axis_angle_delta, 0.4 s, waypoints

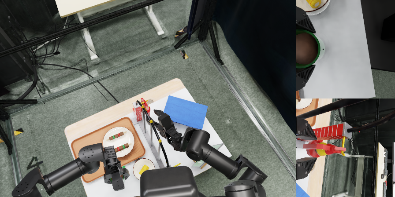R 497 -10 169, 75 41 -51, 48 -88 0, 40. L 200 200 77, -17 -2 -98, -17 98 1, 68. Camera 17 39 1359, 44 -3 -90, -11 -99 -2

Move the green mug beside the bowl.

right position: 0.0 0.0 0.0; rotation: -0.46 0.89 0.04 0.2; gripper: 4.0
left position: -0.4 -1.0 -0.8; rotation: 0.06 -0.02 -1.00 1.0; gripper: 2.7
